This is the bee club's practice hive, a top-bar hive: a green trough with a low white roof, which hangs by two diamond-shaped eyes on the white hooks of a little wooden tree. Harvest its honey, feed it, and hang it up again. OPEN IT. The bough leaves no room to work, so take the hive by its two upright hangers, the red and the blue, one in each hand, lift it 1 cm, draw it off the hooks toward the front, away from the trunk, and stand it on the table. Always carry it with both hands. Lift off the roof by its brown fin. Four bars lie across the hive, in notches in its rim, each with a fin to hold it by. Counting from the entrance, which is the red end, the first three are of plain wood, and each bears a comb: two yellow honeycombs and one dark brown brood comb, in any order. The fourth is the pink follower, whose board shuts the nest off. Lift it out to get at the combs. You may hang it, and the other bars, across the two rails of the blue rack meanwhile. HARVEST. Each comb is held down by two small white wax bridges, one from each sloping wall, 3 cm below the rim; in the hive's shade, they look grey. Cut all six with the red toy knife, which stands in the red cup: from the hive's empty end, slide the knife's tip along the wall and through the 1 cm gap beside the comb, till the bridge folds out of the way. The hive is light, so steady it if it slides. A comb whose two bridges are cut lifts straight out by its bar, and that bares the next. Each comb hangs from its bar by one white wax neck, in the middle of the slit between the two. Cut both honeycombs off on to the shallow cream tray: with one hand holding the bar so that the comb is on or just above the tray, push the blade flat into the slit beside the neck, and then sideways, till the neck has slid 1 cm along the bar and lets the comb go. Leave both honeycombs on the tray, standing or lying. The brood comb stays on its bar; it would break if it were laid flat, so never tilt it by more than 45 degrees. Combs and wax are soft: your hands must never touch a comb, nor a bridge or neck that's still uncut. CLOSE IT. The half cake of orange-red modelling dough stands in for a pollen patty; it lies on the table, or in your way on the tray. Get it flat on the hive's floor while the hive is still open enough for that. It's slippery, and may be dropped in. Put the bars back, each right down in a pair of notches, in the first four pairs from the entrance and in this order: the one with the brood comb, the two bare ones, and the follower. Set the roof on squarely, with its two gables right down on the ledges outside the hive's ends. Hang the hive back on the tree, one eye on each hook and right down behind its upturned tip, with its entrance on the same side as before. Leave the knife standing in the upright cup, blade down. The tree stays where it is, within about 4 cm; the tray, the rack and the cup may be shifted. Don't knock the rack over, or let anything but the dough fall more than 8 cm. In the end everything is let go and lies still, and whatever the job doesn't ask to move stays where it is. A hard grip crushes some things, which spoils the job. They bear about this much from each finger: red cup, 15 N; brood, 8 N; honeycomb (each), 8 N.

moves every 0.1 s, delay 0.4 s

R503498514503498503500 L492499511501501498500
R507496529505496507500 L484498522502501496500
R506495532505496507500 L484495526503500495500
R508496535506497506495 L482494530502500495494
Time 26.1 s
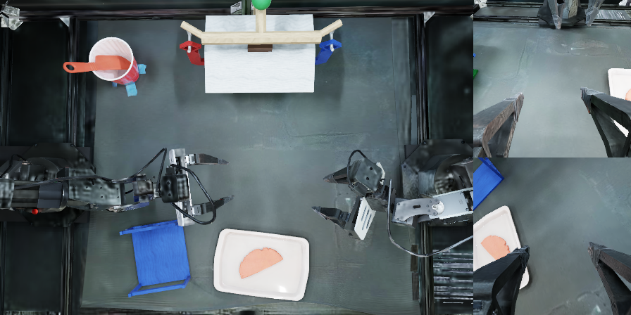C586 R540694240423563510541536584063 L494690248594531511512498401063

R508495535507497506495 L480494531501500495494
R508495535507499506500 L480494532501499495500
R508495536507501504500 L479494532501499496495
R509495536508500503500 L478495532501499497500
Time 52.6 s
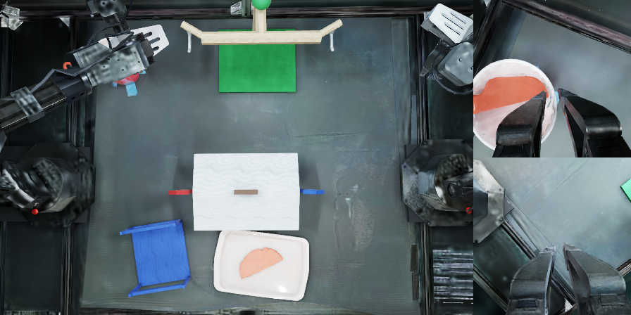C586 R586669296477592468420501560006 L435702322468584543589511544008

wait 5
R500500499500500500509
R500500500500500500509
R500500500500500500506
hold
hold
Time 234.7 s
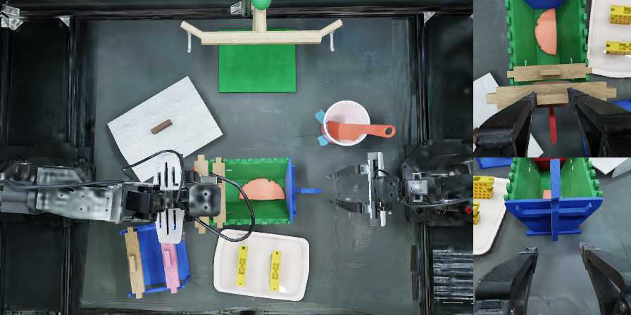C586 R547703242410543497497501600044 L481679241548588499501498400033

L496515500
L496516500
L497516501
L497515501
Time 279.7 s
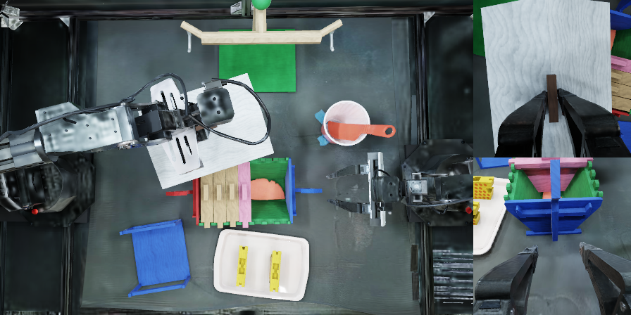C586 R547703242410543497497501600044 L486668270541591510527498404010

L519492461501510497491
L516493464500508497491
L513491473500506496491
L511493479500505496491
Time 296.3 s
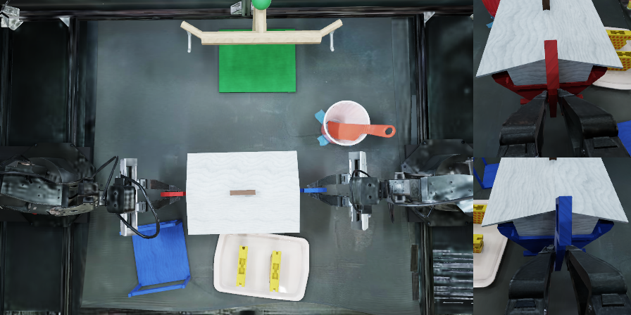C586 R535693243411545497498502600007 L467692242590543499501497400008

R501493517503499500493 L500493517503502500493
R501491519 L501490519503502500493
R500490520 L501490520504502500493
R500491518503499500493 L501491518504502500493
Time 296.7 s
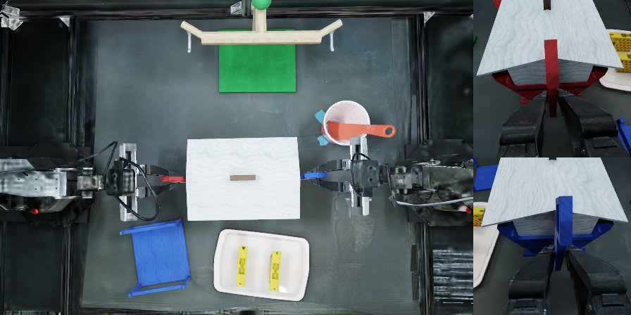C586 R535691250411545497498502600008 L467690249590543500502497400008

R501488526 L501488525504502500493
R502485533 L502485532503502500493
R502486530 L502487530503501500493
R504489531 L504490532
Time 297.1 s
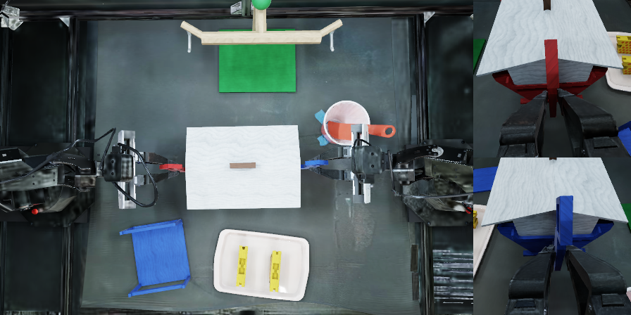C586 R535689256411545498498501600008 L467688255590543500501497400008

R505491534501501500493 L505491535501502500493
R505491537 L506490539
R506494538 L507493541
R507497538500502501493 L508496541
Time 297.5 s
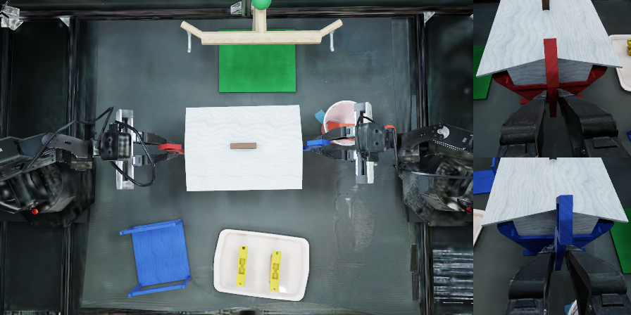C586 R535685265411545498497499600008 L467684264590543499500499400008

R508498540 L510496544500500499493
R506498529 L507496533
R506499530500502501493 L508498533
R506502532 L508501536501500498493
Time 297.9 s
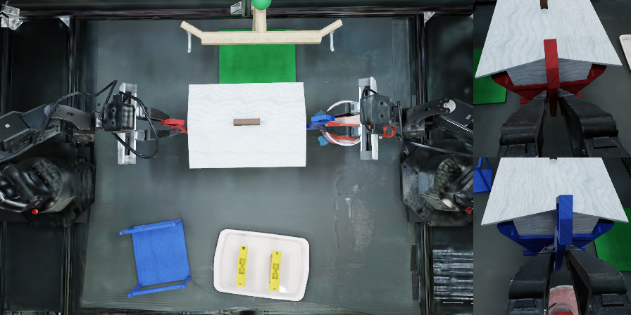C586 R537683279411545499498499600008 L469682278590544497497500400008

R506502530 L508500533
R505504526 L507501530
R505505523 L507502526
R504505521500502501493 L506502524
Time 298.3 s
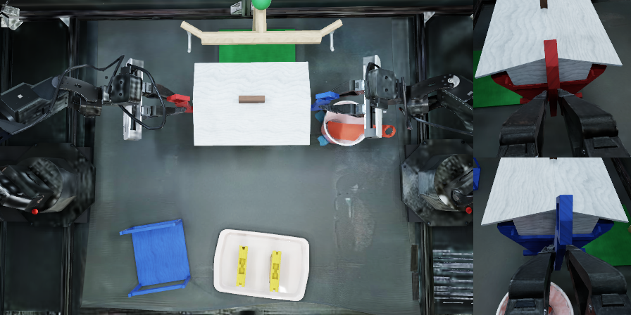C586 R540684289411545499499500600008 L472684289590544496496499400008

R503504515 L505501519
R502503513 L504499516
R502502512 L504498515
R501501512 L504498514
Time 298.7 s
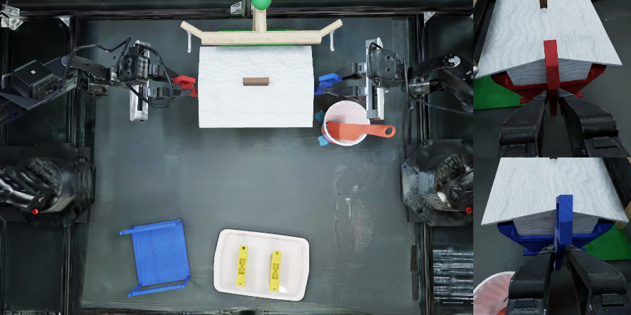C586 R542687297411546500500500600008 L474687297590544496495499400008

R501501511 L503497514
R501501509 L503498512
R501501510 L503498512
R501500510 L504497512
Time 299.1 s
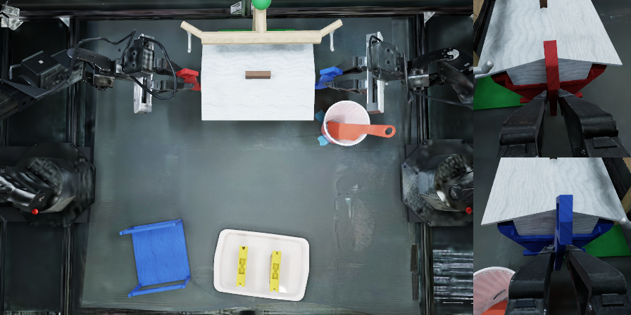C586 R542689299411546500500500600008 L474689300590544495495499400008

R500498508 L503494509
R500497505 L502493508
R499496504 L501492507
R499495504 L502492506
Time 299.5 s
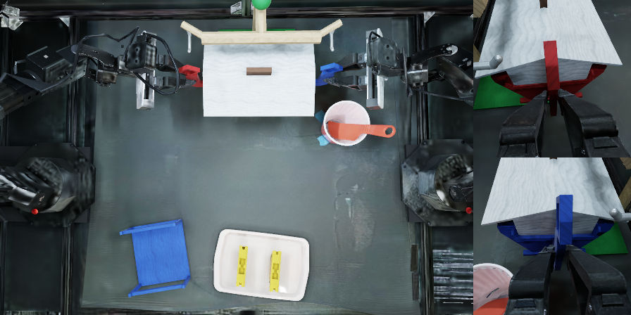C586 R543691302411546500500500600008 L475691302590544495495499400008

R499496504 L502492506
R499495504 L502492506
R499496503 L502492505
R499497502 L502494503
L502495501
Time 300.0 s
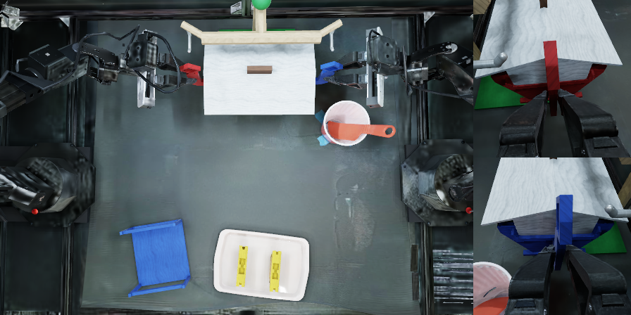C586 R543691303411546500500500600008 L475691303590544496495499400008

R499498500 L501496500
R499498500 L501497499
L501498499
L501498499
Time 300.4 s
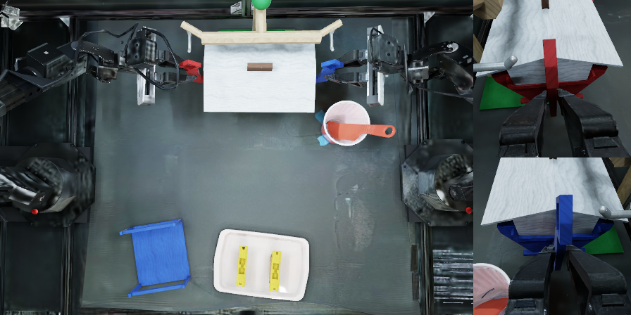C586 R543691304411545501501500600008 L475690305590543497497500400008

R500499503 L500498502
R500499507 L501497505
R499500509 L501497506
R500501509500499499493 L501499506
R500502512 L501501509
R501504515 L502503513
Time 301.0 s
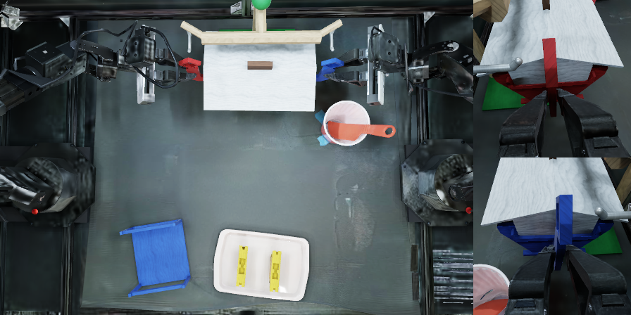C586 R543690304411545502501499600008 L475689305591542498497501400008

R501505516 L502504514
R501505514 L502505513
R500505510 L502505508
R500505505 L501504503
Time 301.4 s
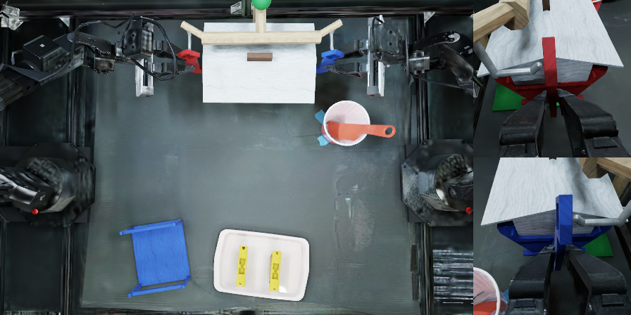C586 R543689309410544502501498600008 L475688309591542499498502400008

R501505500 L502504498
R501504499 L502505497
R501505499 L502504497
R501508498 L501507497
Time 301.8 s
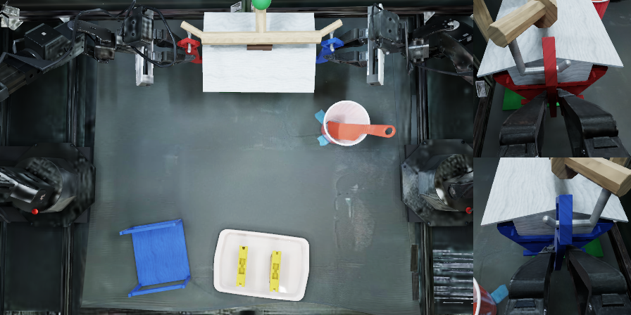C586 R543689314410544502501498600008 L475688315591542499498502400008

R501510499 L501511497
R501511499 L500510497
R501511498 L500510497
R501512497 L499511496
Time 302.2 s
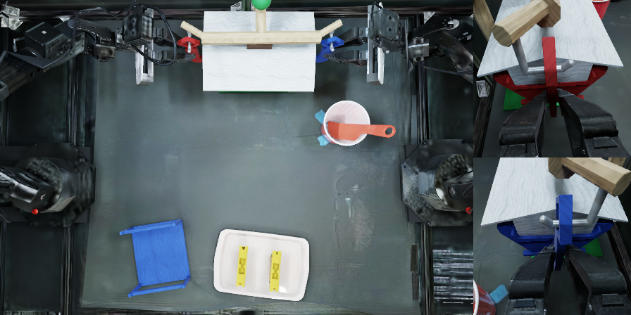C586 R543689314410544502501499600008 L475688315591542499498501400008

R502513496 L499513495
R502511496 L499510495
R501508495 L498508495
R501506495 L499506494
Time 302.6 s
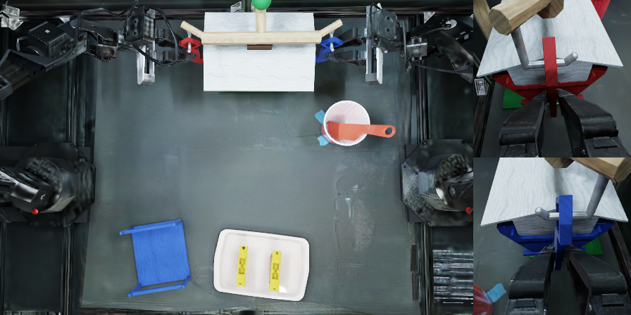C586 R543691315410545502501498600008 L475690315591542498498502400008

R501506495 L499506494
R501506495 L498506495
R501506496 L499506495
R501505496 L499505496
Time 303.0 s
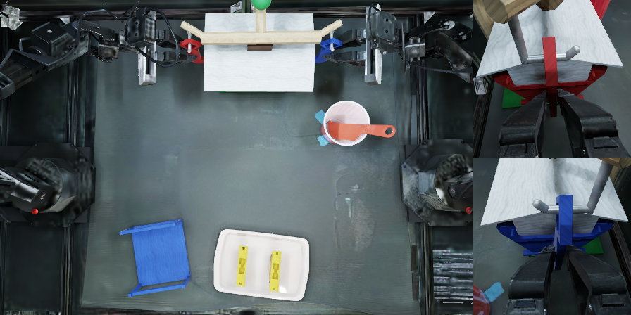C586 R543693315410544502501498600008 L475691315591542498497502400008

R501504497 L499504496
R501504498 L499504497
R502504498 L499503498
R502503499 L500502499
R502502499 L500502499
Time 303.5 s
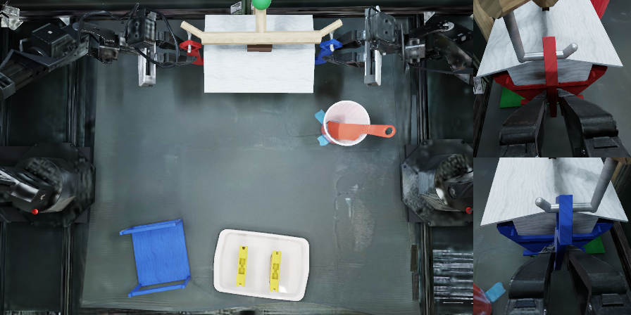C586 R543693314410544501501499600008 L475692315591542498497501400008

R502503499
R502503500
R501502499
R501503499499500500531 L499501500500500501531
R501503499499500500531 L500501499500500501531
R501501500500500500523 L499501501500499501523
R500497502500500501505 L497500503500498500505
R500497501 L497499504
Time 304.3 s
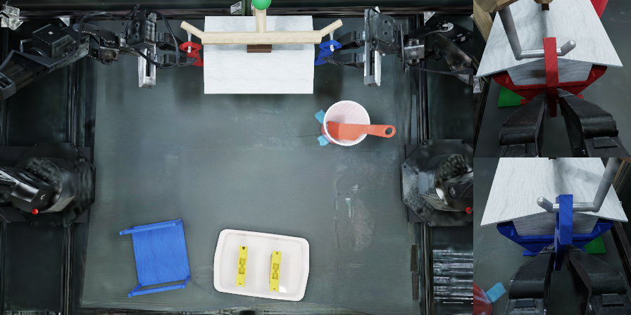C586 R543694314411545501501499600011 L475693314591542497497501400011

R500498502 L498499502
R500498502 L499499503
R514489502 L484489503
R529480503 L470481502
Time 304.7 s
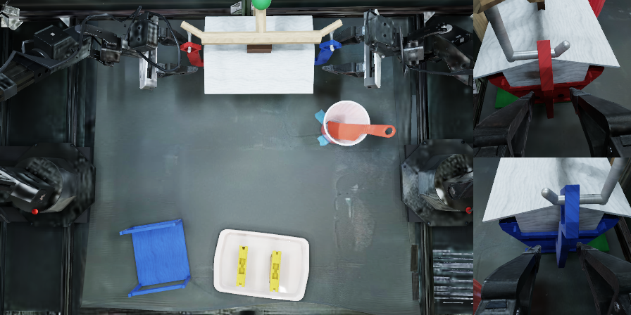C586 R543695313411545500500500600037 L475693313590543497496501400037

R539472503 L460474502500498500500
R542472502500500501500 L458475501
R526481500 L473484499
R511489501 L488495498
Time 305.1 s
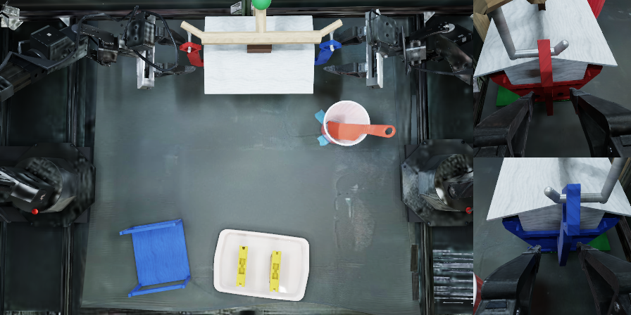C586 R546693313411545499499500600037 L473691313590543498497501400037

R501495500 L498501497
R500496501 L501501498
R500496501 L501501498
R499496501 L501502498
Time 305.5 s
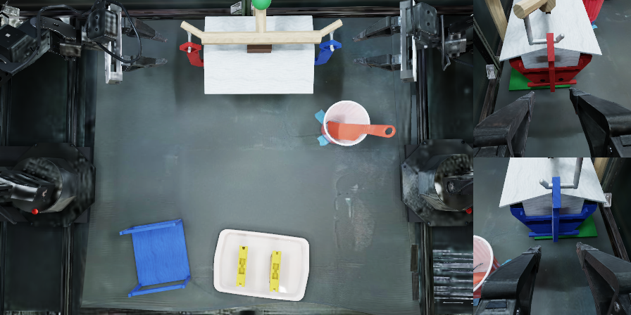C586 R558686314410544500500501600037 L460683314590543500499501400037

R499497501
R499498501
L501501498
hold
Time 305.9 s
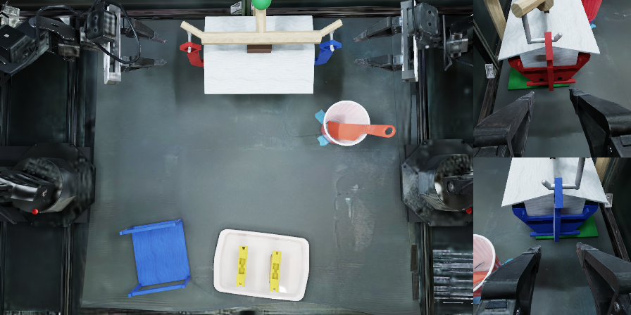C586 R558686314410544499500501600037 L460683314590543500499501400037

hold
hold
hold
hold
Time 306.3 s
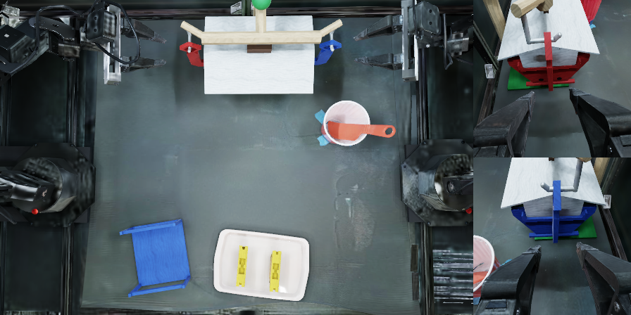C586 R558685314410544500500500600037 L460683314590543499499501400037

hold
hold
hold
hold
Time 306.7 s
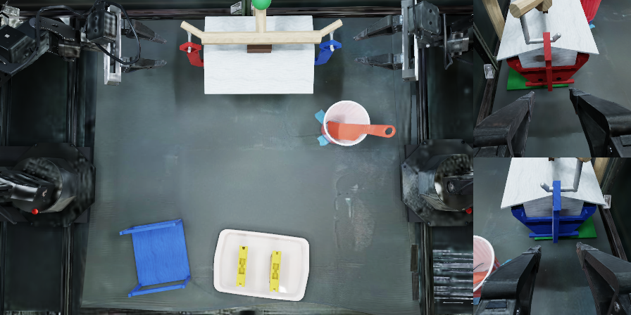C586 R558685314410544500500500600037 L460683314590543499499501400037

hold
hold
hold
hold
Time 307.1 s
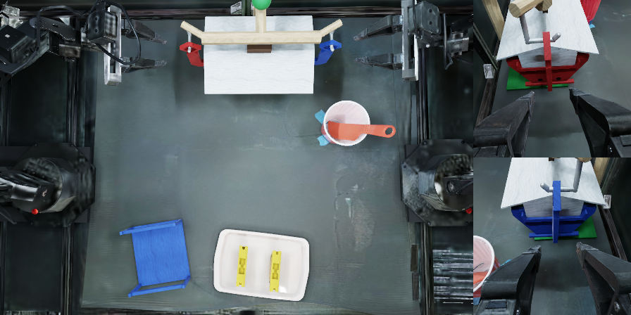C586 R558685314410544500500500600037 L460683314590543499499501400037

done
